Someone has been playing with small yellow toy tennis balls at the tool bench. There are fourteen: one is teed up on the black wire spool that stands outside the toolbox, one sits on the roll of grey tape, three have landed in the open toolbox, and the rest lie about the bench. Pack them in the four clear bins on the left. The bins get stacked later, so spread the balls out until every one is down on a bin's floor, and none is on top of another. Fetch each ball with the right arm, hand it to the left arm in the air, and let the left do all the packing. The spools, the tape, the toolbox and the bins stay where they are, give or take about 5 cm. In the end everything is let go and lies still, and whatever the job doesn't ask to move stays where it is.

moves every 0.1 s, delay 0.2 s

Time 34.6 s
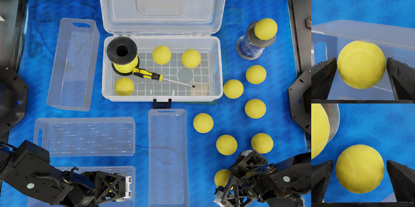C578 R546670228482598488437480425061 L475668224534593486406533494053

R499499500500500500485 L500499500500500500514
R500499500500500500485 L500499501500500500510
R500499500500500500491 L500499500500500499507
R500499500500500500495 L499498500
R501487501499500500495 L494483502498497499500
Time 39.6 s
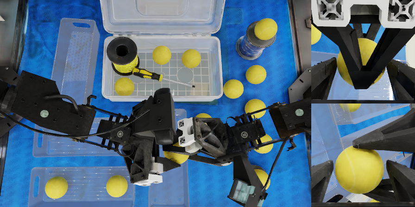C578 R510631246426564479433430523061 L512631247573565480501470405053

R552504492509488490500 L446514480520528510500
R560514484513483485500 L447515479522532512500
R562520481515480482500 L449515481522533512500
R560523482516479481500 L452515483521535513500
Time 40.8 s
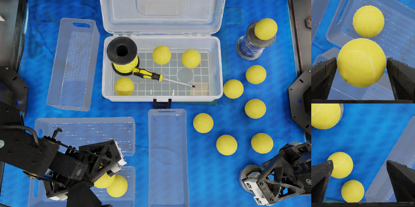C578 R557642232479597485419474447061 L468645233515597481407508465053

R529527495508486492500 L468523486506524509500
R519520500506492495500 L478517492503514506500
R512513503504496496500 L484512497502506505500
R508509504503498497500 L490507500501502504500
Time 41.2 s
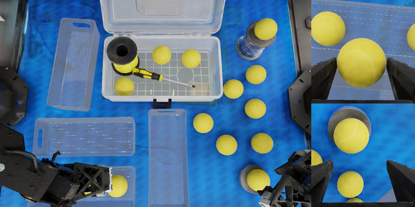C578 R565648229488599489427484433061 L459650228503599485400502496053

R507507504503499498500 L491507500501501503500
R507507505502499498500 L492506500501500503500
R507507505502498498500 L492506500501500503500
R505505503 L493504500
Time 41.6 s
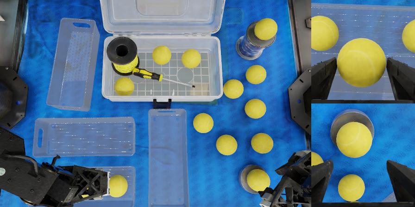C578 R566649229489599490427485433061 L458651228502599485400501496053

R503503502 L495503500
R503502501 L497501499
hold
hold
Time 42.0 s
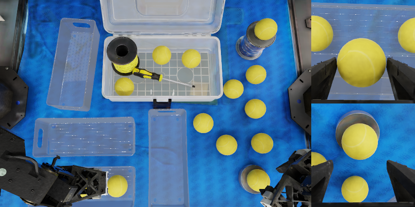C578 R567650229490599491428486432061 L457652228500599486400499497053

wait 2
R498514499 L498514500
R496528498 L496528499500501500500
R496535498 L497535497
R496536498 L498535496
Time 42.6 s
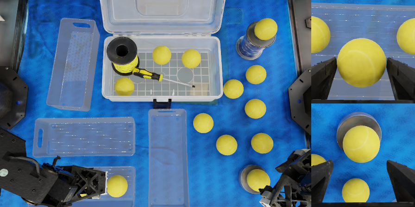C578 R567655229490599491428487431061 L456656228499599486400499496053

R496527498 L500526496
R497519498 L501518497
R498509500 L500510499
R499504501 L501504499
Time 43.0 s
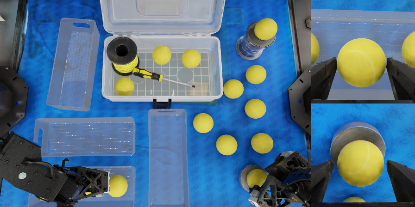C578 R566665228490599491429487431061 L455666227499599487400499497053

hold
hold
hold
hold
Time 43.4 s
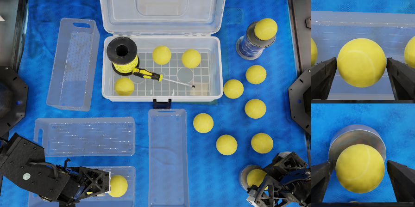C578 R566666228490599491429487431061 L455667227499599487400499497053

R499499501500501500486 L500500500500501499514
R499499501500501500486 L500499500500501499510
R499498500500501500491 L500499501500500500507
R499498500500501500495 L501498500
R500488501500500500495 L501483503499497499500
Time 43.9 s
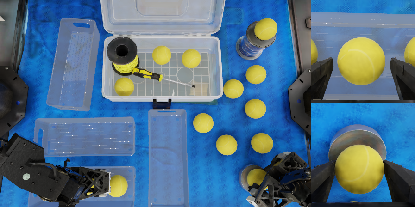C578 R566666228490599491429487431052 L455667227499599486400499498062

R501479502500501500495 L502469505498494498500
R486469505496508504505 L512458510495482494500
R471463507492515508500 L522454514492471491500
R458464510489521512500 L529459517489464489500
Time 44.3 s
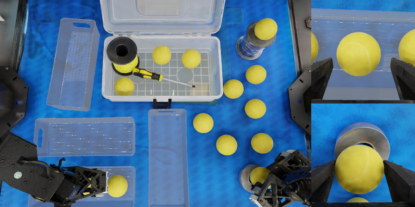C578 R567662230491599492427488433052 L455660228502599485400501490062

R453466512487523514500 L531465518488463489500
R452470511486523516500 L530471517487464490500
R451472511485523517500 L530474517486464490500
R452473510484522517500 L531476516484464489500
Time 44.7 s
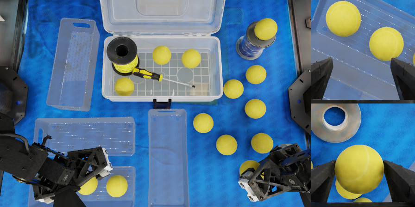C578 R551651236471594483414467461052 L466646233525594476419507442062

R452474512484522517500 L532477516483465489500
R452474512484521518500 L534478517482466489500
R451475513484520518500 L534478517481466489500
R449474514485519518500 L536478518480467490500
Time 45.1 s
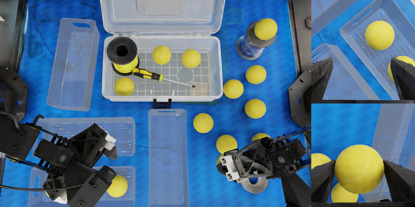C578 R537645239451584477416448488052 L475640237544586473447501415062

R447475515485519517500 L538478519479468489500
R450475511488515514500 L544478521478469489500
R453473508491511512500 L549478521479471489500
R461475504494507508500 L555487515487480492500
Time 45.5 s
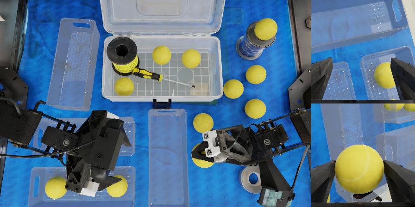C578 R521638245432570478427433515052 L488633243564572474484479403062

R466476501496504505500 L559493508494489494500
R478481499498502503500 L552496503498495497500
R487487499498502502500 L546497503499496498500
R492489498498501503500 L530496503500498498500
